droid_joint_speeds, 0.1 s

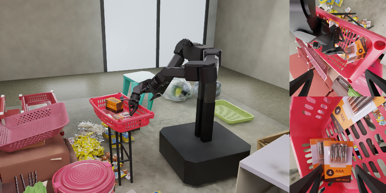R joints -39 -8 36 -68 -64 -51 45, 551 93 64, 43 50 -75, -25 -74 -63, 59. L joints 87 -54 -95 107 -12 -42 5, 460 168 221, 39 -52 -76, -36 67 -65, 93. Camera 1013 1695 797, -31 -89 -34, -94 33 0

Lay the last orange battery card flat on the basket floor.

[0.01, -0.04, 0.00, 0.06, 0.00, 0.06, -0.06, 0.40, 0.00, 0.00, 0.00, 0.00, 0.00, 0.00, 0.00, 0.06]
